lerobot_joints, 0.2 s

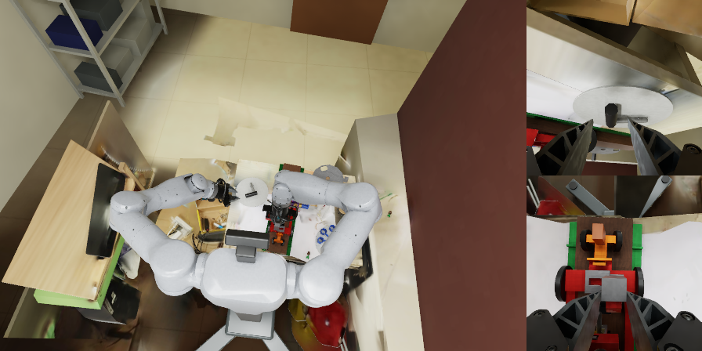R joints 3 -59 -32 -99 3 -23 62, 303 -86 95, -26 3 -96, 9 100 1, 22. L joints 20 -37 20 -86 118 -8 23, 438 108 51, 25 -64 -72, 90 42 -7, 35. Camera -155 -47 1355, 48 3 -88, 10 -99 2
{"right_j1.pos": 3.2, "right_j2.pos": -58.5, "right_j3.pos": -31.8, "right_j4.pos": -98.7, "right_j5.pos": 2.9, "right_j6.pos": -23.2, "right_j7.pos": 62.5, "right_grip.pos": 26, "left_j1.pos": 20.2, "left_j2.pos": -36.8, "left_j3.pos": 19.8, "left_j4.pos": -86.2, "left_j5.pos": 118.2, "left_j6.pos": -7.8, "left_j7.pos": 23.3, "left_grip.pos": 42}

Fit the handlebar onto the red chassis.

{"right_j1.pos": 3.2, "right_j2.pos": -58.2, "right_j3.pos": -31.9, "right_j4.pos": -98.7, "right_j5.pos": 2.8, "right_j6.pos": -23.7, "right_j7.pos": 62.5, "right_grip.pos": 0, "left_j1.pos": 20.2, "left_j2.pos": -36.8, "left_j3.pos": 19.8, "left_j4.pos": -86.2, "left_j5.pos": 118.2, "left_j6.pos": -7.8, "left_j7.pos": 23.3, "left_grip.pos": 40}
